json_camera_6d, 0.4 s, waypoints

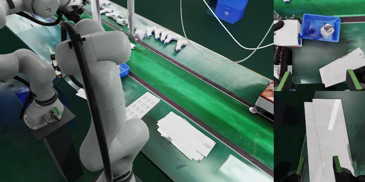R -257 -60 1319, -21 60 77, 50 -62 61, 44. L -291 -346 1265, 32 42 85, 69 51 -51, 85. Camera 1040, 1 -71 -71
{"right": {"position": [-0.257, -0.060, 1.319], "rotation": [-0.840, -0.514, 0.171, 0.501, -0.615, 0.609], "gripper": 0.044}, "left": {"position": [-0.291, -0.346, 1.265], "rotation": [0.649, -0.751, 0.122, 0.688, 0.512, -0.514], "gripper": 0.085}}

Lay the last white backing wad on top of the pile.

{"right": {"position": [-0.265, -0.057, 1.325], "rotation": [-0.839, -0.520, 0.163, 0.497, -0.608, 0.619], "gripper": 0.044}, "left": {"position": [-0.291, -0.346, 1.265], "rotation": [0.649, -0.751, 0.122, 0.688, 0.512, -0.515], "gripper": 0.086}}
